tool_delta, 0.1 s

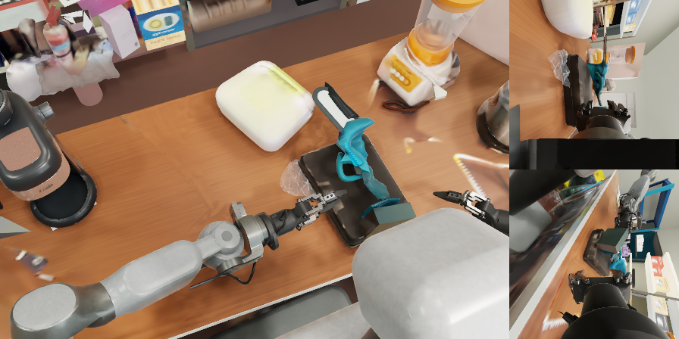R 413 1082 412, -77 45 45, -39 -89 23, 89. L 184 1047 416, 88 15 45, 14 -99 5, 47. Camera 1172, 0 91 42, 100 0 0

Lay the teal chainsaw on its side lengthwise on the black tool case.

R500500500500500500501 L499501494500502500501
